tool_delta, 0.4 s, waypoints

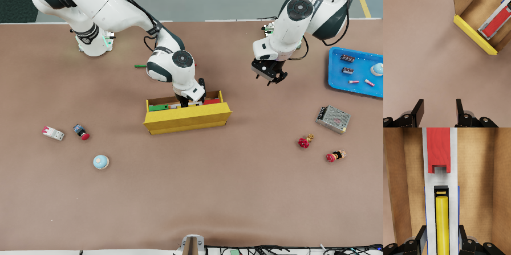R -45 988 473, -1 100 -5, 12 -4 -99, 50. L 292 818 518, 0 100 0, -77 0 64, 50. Camera 1044, -1 94 35, 100 1 0

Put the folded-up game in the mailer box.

R505498528501501498459 L500500500500500500499
